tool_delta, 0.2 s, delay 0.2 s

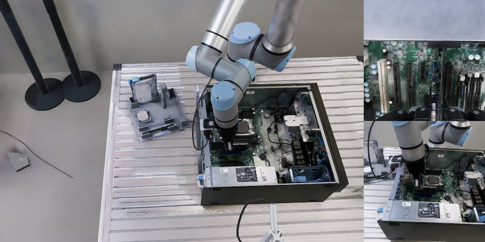R 176 1067 598, 18 98 0, -2 1 100, 13. Camera 1158, 0 83 55, 100 0 0

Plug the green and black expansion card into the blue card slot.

R501500505500500500487
